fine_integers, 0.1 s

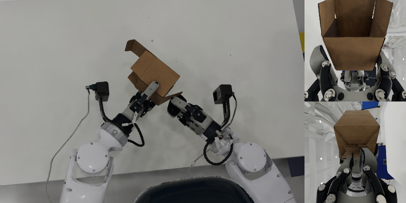R 444 -61 193, 75 66 9, -3 17 -99, 12. L 484 -12 202, 66 -73 -14, 2 -16 99, 91. Camera 196 39 1297, 23 -4 -97, -17 -99 0
44401,-6131,19317,-13257,7187,-5702,1241,48388,-1198,20246,16566,5527,6106,9055

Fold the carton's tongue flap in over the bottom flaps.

45517,-6070,19510,-13209,7177,-5705,1205,48393,-1193,20249,16574,5517,6098,4936
